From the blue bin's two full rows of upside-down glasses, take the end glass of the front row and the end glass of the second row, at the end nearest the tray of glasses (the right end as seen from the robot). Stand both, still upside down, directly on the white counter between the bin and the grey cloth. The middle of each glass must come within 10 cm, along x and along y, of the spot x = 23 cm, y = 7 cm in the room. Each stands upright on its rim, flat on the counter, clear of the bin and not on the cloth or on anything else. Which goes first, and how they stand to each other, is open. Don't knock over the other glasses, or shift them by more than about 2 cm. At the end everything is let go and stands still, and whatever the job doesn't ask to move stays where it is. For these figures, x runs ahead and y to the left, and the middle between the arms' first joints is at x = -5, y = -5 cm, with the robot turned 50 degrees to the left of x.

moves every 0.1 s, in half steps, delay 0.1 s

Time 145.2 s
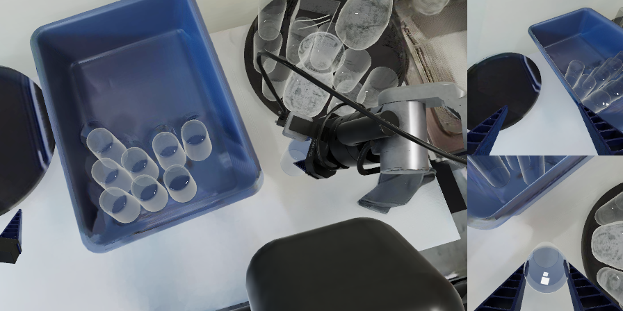C575 R531724312456588514531500595052e615625290 L397688278507558581599502490104e416653162

R497520501
R499522497
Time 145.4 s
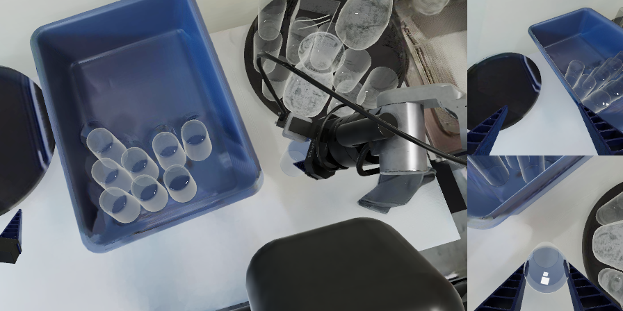C575 R531725312455588515531500595052e614626291 L397688278507558581599502490104e416653162

R498516499
R500512500
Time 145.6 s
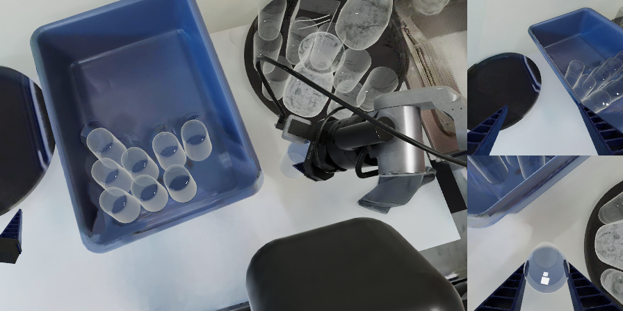C575 R531728312456588514531500595052e614627291 L397688278507558581599502490104e416653162

R499512502
R497512501
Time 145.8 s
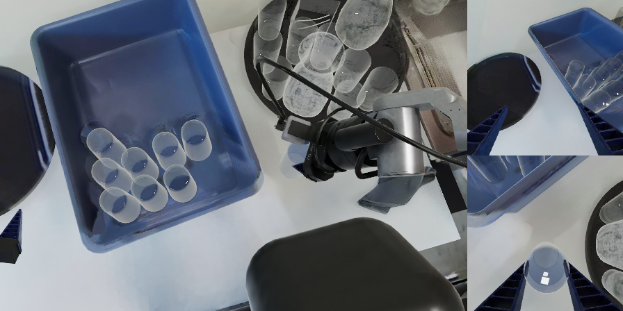C575 R531729312456588514531500595052e613628292 L397688278507558581599502490104e416653162

R498510499
R500510500
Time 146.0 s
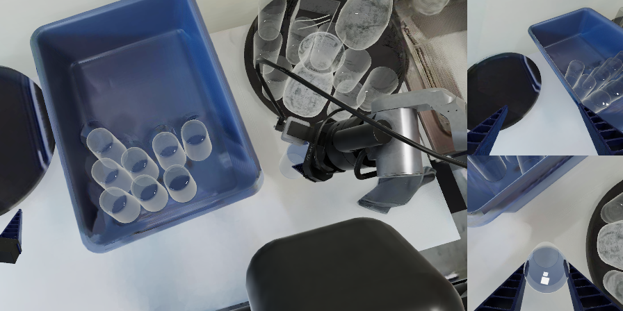C575 R531730312456588514531500595052e613628292 L397688278507558581599502490104e416653162

R500508500
hold
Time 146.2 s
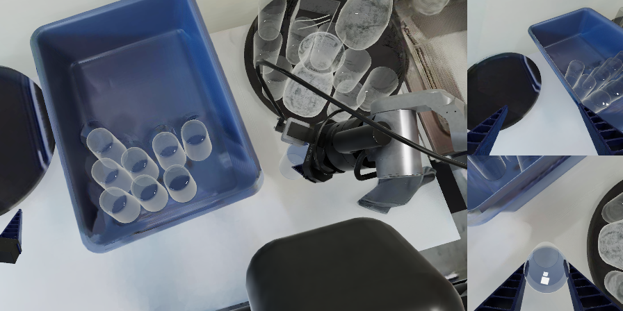C575 R531731312455588514531500595052e613629293 L397688278507558581599502490104e416653162

hold
hold
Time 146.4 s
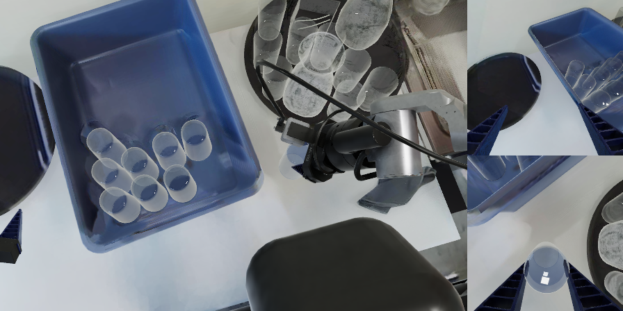C575 R531731312455588514531500595052e613629293 L397688278507558581599502490104e416653162

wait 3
R500500500500500500520
R500500500500500500521
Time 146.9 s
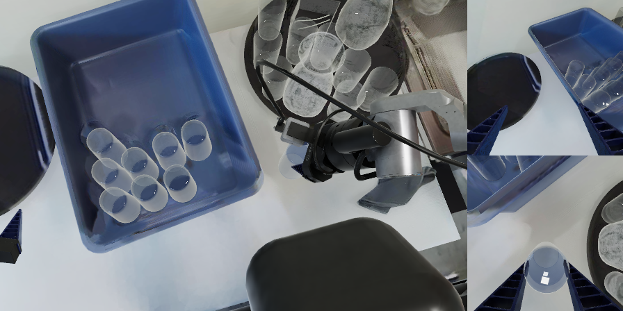C575 R531731312455588514531500595055e613629293 L397688278507558581599502490104e416653162

R500498500500500500514
hold
